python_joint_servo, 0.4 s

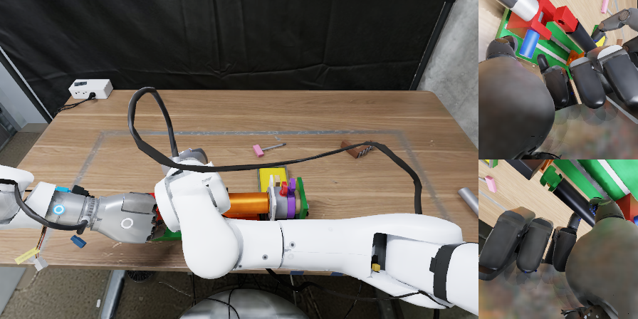R joints -16 -13 -85 -114 -86 -61 74, 419 149 123, 3 -8 -100, -100 -4 -3, 18, tips -54 -151 226, -52 -177 225, -27 -140 130, -8 -146 121, 9 -152 116. L joints 78 68 -7 -125 117 -47 43, 371 228 86, 67 3 -74, 4 -100 0, 34, tips -61 150 219, -61 193 218, -28 152 127, -8 158 118, 9 162 111. Camera 64 4 642, 67 3 -74, 2 -100 -2
right.servo_j([-0.283, -0.222, -1.482, -1.992, -1.507, -1.065, 1.298])
right.gripper.move(0.018)
right.move_thumb(-0.054, -0.151, 0.226)
right.move_index(-0.052, -0.177, 0.225)
right.move_middle(-0.027, -0.140, 0.130)
right.move_ring(-0.008, -0.146, 0.121)
right.move_little(0.009, -0.152, 0.116)
left.servo_j([1.354, 1.192, -0.115, -2.187, 2.050, -0.824, 0.752])
left.gripper.move(0.034)
left.move_thumb(-0.061, 0.150, 0.219)
left.move_index(-0.061, 0.193, 0.218)
left.move_middle(-0.028, 0.152, 0.127)
left.move_ring(-0.008, 0.158, 0.118)
left.move_little(0.009, 0.162, 0.111)

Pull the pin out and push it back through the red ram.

right.gripper.move(0.001)
right.move_thumb(-0.054, -0.150, 0.226)
right.move_index(-0.052, -0.178, 0.225)
left.servo_j([1.319, 1.191, -0.076, -2.164, 2.064, -0.816, 0.763])
left.gripper.move(0.004)
left.move_thumb(-0.056, 0.159, 0.215)
left.move_index(-0.057, 0.183, 0.216)
left.move_ring(-0.009, 0.158, 0.118)
